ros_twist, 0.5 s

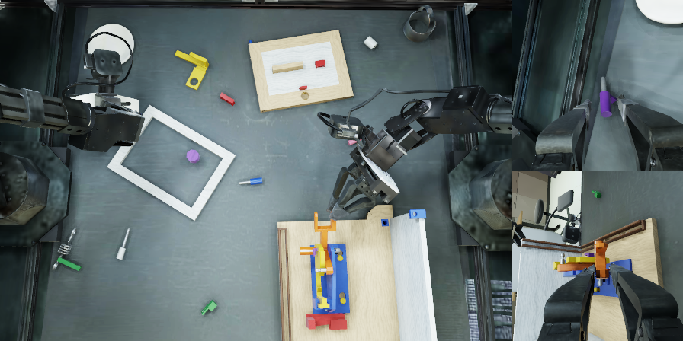R -40 -129 121, -63 66 -42, 57 3 -82, 13. L 183 362 27, 44 64 -63, 25 -76 -60, 27. Camera -122 3 857, 20 0 -98, 1 -100 0

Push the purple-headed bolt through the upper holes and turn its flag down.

right_twist: {linear: {x: 0.000, y: 0.000, z: 0.000}, angular: {x: 0.00, y: 0.00, z: 0.00}}
right_gripper: {position: 0.007}
left_twist: {linear: {x: 0.001, y: 0.000, z: -0.001}, angular: {x: 0.00, y: 0.00, z: 0.01}}
left_gripper: {position: 0.009}
